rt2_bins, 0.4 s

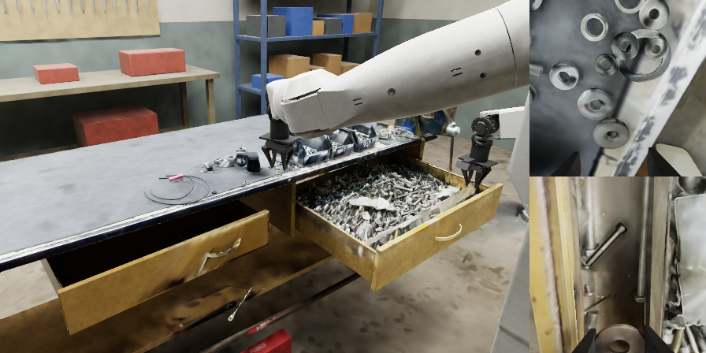R 435 -418 -89, 0 1 -100, 100 1 0, 27. L 714 216 34, 0 0 -100, -93 -38 0, 39. Camera -175 888 479, 75 -52 -40, -57 -82 0

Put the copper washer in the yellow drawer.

0 127 129 93 126 130 125 193 128 128 111 128 128 128 141
